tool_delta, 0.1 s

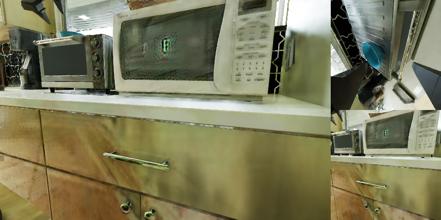R -462 -274 765, -2 70 72, -27 69 -67, 85. Camera 57, 0 16 99, 100 0 0

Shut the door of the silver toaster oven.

done
